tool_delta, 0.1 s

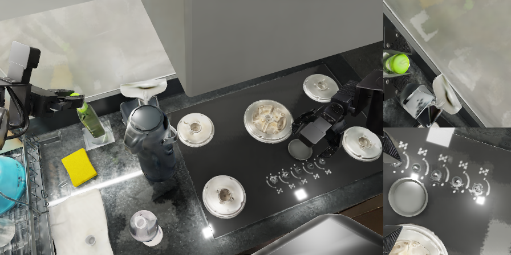R 369 799 371, -3 100 -2, -64 0 76, 94. L -322 632 438, 28 75 60, 91 -1 -41, 31. Camera 861, 0 88 48, 100 0 0

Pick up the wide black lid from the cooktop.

R500500500500500500501 L494494504501500499469
